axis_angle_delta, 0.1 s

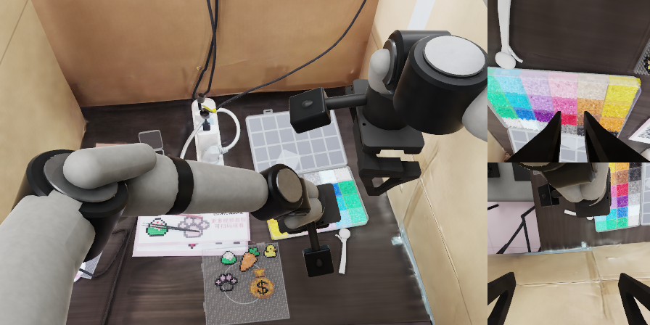R 389 -149 327, -4 0 -100, 100 -1 -4, 89. L 449 -99 57, 31 -10 -95, -14 98 -15, 19. Camera 39 11 827, 57 0 -82, 0 -100 0

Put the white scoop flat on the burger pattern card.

left position: -1.8 -3.4 0.1; rotation: 0.11 -0.38 -0.92 10.4; gripper: 2.0
